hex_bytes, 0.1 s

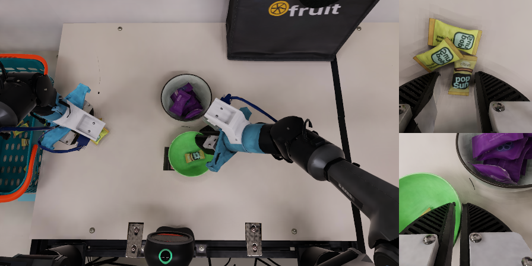R 3 653 177, -64 74 22, 50 17 85, 7. L -308 687 211, -1 100 2, -44 1 -90, 37. Camera 847, -1 96 27, 100 1 0

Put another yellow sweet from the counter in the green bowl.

800800800800800800FFF802804800800800800A6E
